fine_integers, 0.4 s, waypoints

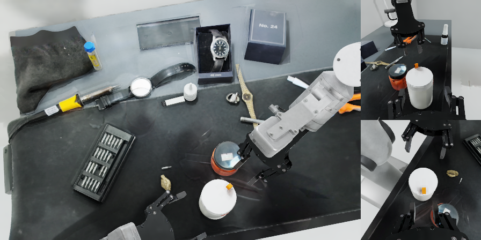R 257 -106 133, -35 61 -71, 86 50 0, 30. L 198 16 115, 26 -93 -25, -96 -27 0, 71. Camera 137 41 817, 32 -6 -94, -19 -98 0
25684,-10569,13267,-12019,-20968,-4997,2970,19809,1555,11548,16123,-12221,12550,7060

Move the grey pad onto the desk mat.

24034,-7287,11467,-11699,-21075,-4826,0,19816,1575,11527,16132,-12228,12553,7060
